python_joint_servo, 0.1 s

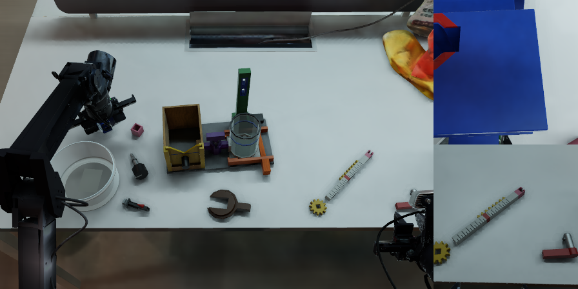R joints -17 37 42 -40 -17 -10, 252 -322 203, 82 6 -57, 7 -100 0, 33. L joints -3 137 125 -65 -9 -33, 515 311 44, 18 15 -97, 54 -84 -3, 24. Camera -4 -5 852, 51 4 -86, 6 -100 0
right.servo_j([-0.303, 0.647, 0.742, -0.695, -0.292, -0.183])
right.gripper.move(0.033)
left.servo_j([-0.044, 2.396, 2.179, -1.140, -0.163, -0.582])
left.gripper.move(0.024)

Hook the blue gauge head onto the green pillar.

right.gripper.move(0.034)
left.servo_j([-0.042, 2.375, 2.195, -1.140, -0.164, -0.580])
left.gripper.move(0.000)
